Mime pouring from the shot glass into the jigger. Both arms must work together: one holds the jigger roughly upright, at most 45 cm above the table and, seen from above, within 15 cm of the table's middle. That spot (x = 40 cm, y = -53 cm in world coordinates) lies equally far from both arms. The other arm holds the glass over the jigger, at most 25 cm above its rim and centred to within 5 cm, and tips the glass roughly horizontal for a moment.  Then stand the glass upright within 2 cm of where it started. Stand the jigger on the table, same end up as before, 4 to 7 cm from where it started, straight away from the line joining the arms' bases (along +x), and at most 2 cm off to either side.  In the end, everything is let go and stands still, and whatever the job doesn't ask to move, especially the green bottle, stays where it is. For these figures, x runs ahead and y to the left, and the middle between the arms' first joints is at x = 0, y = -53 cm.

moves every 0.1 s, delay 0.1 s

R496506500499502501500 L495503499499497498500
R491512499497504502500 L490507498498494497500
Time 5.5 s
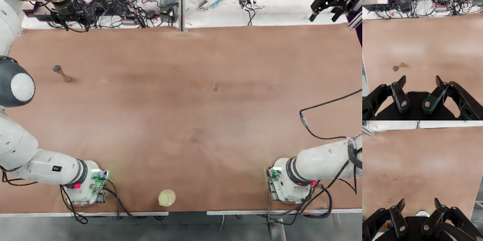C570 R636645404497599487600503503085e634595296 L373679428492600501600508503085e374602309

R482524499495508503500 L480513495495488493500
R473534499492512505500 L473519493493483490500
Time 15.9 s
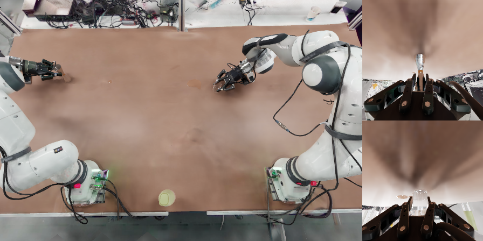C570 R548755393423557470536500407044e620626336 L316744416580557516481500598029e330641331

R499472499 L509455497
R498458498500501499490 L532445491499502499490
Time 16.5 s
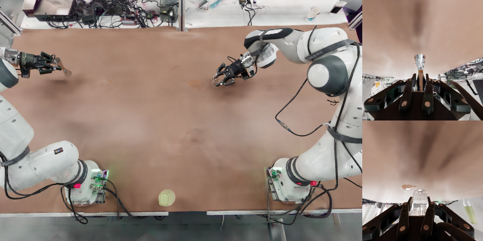C570 R545741396422555472535502406044e621620332 L329726414582556514484499599029e338626326

R486444482499504497490 L592489474
R482448482499504497490 L589494474499500501490
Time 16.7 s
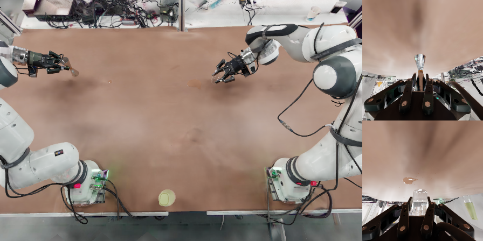C570 R543733396421555473534502406044e621616328 L343724411582557511487500599029e344618323

R478451482499504497490 L586494476500499501490
R474455482499504496490 L585494480500499500490
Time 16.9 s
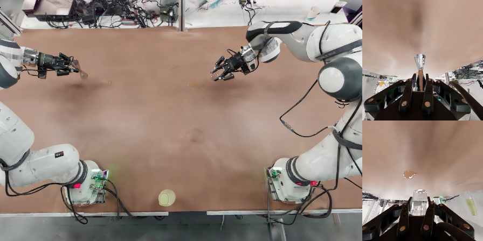C570 R539725395421555473533502406044e621612324 L357724407581558508489501599029e350613320

R471457483499505496490 L584494482
R467461484499505496490 L584495484501498499490
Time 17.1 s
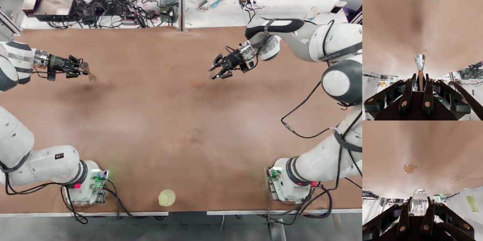C570 R535718393421555473532501405044e621609321 L370724403581558506491501600029e355608316

R466464485500506496490 L583495485
R464468486500506496490 L583496486501498499490
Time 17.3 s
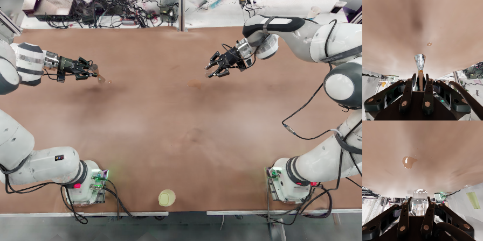C570 R529713392421555474532500405044e619607318 L383724400581558505493501600029e359605313

R462470487501506497490 L582496487
R460472488501506497490 L582496488501498499490
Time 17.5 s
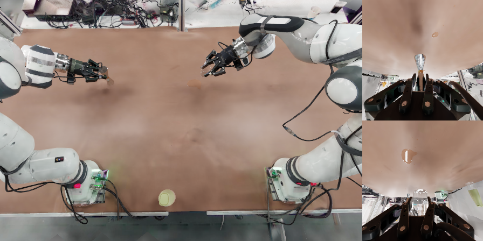C570 R523708390420555475530500405044e618606315 L397725397582558504494501600029e363603311

R458474489501506497490 L582496488501498500490
R455476491500506497490 L582496488
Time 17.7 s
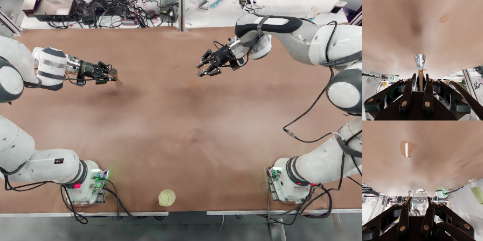C570 R517705388420555476529500404044e617605313 L410726394582558503495501600029e367602309

R453478492500506497490 L582496489501498499490
R452481493500506498490 L582496489
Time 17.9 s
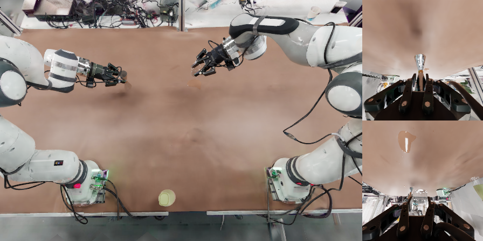C570 R510702386420556477528500404044e615605312 L423727391581558503496501600029e371601308

R451484493501506498490 L582496490500498499490
R450489494501506498490 L582496491500498499490
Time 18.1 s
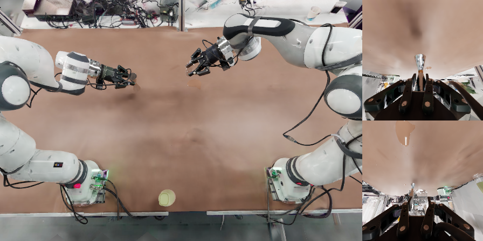C570 R503699385420556478527500404044e613605311 L436727388581558502498500600029e375601307

R448493495500506498490 L584496492500498499490
R449496497500506499490 L580497494499498498490
